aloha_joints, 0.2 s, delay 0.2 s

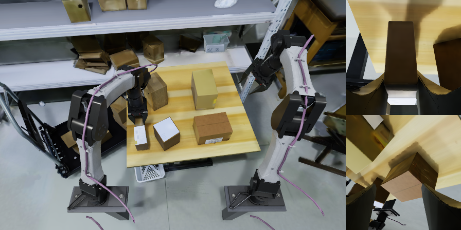R joints -9 117 122 -83 -17 33, 404 -299 200, 25 26 -93, -60 -72 -36, 62. L joints -22 116 95 -76 3 -30, 295 165 82, -12 0 -99, 14 -99 -2, 32. Camera -169 15 849, 55 0 -84, 0 -100 0
[-0.378, 2.018, 1.659, -1.322, 0.049, -0.520, 0.37, -0.149, 2.036, 2.136, -1.450, -0.300, 0.583, 0.71]

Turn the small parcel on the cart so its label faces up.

[-0.349, 2.121, 1.597, -1.284, 0.109, -0.490, 0.21, -0.149, 2.036, 2.136, -1.450, -0.300, 0.583, 0.70]
